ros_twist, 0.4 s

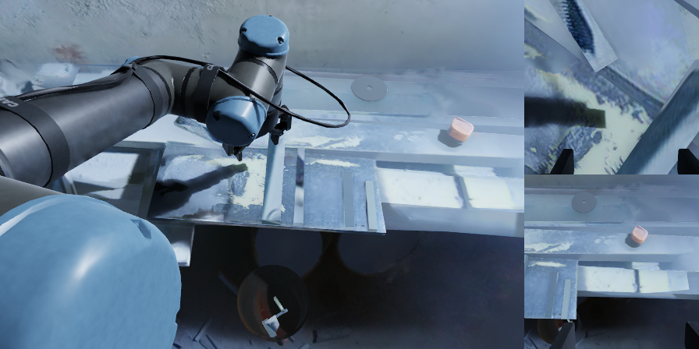R 379 -360 421, 47 -1 -88, -1 -100 1, 88. L 552 47 104, 7 7 -99, 53 -85 -3, 86. Camera 73 -2 762, 53 4 -85, 5 -100 -2

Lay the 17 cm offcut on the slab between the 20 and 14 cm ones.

right_twist: {linear: {x: 0.000, y: 0.000, z: 0.000}, angular: {x: 0.00, y: 0.00, z: 0.00}}
right_gripper: {position: 0.088}
left_twist: {linear: {x: 0.168, y: 0.267, z: -0.011}, angular: {x: -0.19, y: 0.05, z: 1.05}}
left_gripper: {position: 0.086}
